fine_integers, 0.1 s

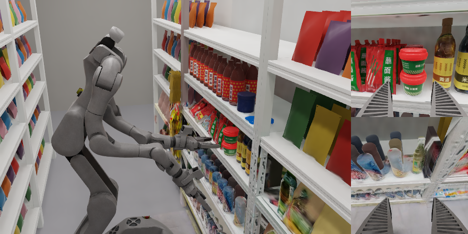R 456 -201 -147, 61 5 -79, 8 -100 0, 95. L 534 41 83, 96 22 -16, 23 -97 0, 93. Base. Camera 153 -1653 864, 9 93 -34, 100 -10 0
45579,-20072,-14688,-29446,-1169,-10134,9474,53444,4126,8308,-22681,-2601,-19372,9266,0,0,0

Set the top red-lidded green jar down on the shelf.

45927,-19218,-14066,-29236,-1414,-10541,9566,54260,3961,9003,-22633,-2731,-19314,9350,-3,2,0
